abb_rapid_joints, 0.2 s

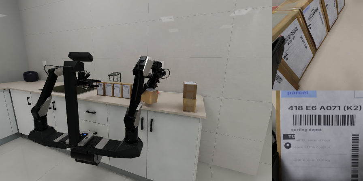R joints -25 105 -94 66 35 -71, 325 -386 118, 39 47 -79, 77 -64 0, 82. L joints -13 117 -65 -45 -60 23, 426 86 150, 28 -96 -6, -94 -25 -24, 105. Camera -737 -523 371, 95 20 -22, 21 -98 0
T_ROB_R: MoveAbsJ [-24.9,105.3,-94.0,66.1,34.7,-70.9], vmax, fine, tool0;
T_ROB_R: g_MoveTo 82.4;
T_ROB_L: MoveAbsJ [-12.7,117.0,-65.0,-45.4,-59.7,23.0], vmax, fine, tool0;
T_ROB_L: g_MoveTo 105.3;

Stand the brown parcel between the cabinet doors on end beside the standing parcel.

T_ROB_R: MoveAbsJ [-19.5,105.5,-95.0,65.7,35.8,-69.5], vmax, fine, tool0;
T_ROB_R: g_MoveTo 62.3;
T_ROB_L: MoveAbsJ [-15.8,119.3,-66.7,-46.6,-62.2,21.1], vmax, fine, tool0;
T_ROB_L: g_MoveTo 106.0;
